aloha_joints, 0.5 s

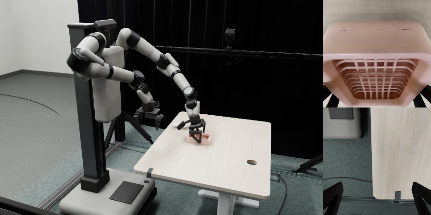R joints -63 69 -82 -135 2 54 -52, 308 -175 141, 0 2 -100, 100 1 0, 89. L joints -55 14 -72 -62 -68 -29 -46, 527 34 22, 32 1 -95, -3 100 0, 85. Camera 817 -1391 724, -32 88 -34, 94 34 0
[-0.957, 0.249, -1.258, -1.091, -1.180, -0.499, -0.803, 0.95, -1.107, 1.213, -1.428, -2.362, 0.037, 0.942, -0.904, 0.99]

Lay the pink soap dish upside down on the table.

[-0.950, 0.183, -1.126, -1.002, -0.871, -0.481, -1.090, 0.88, -1.063, 1.252, -1.319, -2.217, 0.220, 0.636, -0.854, 0.99]
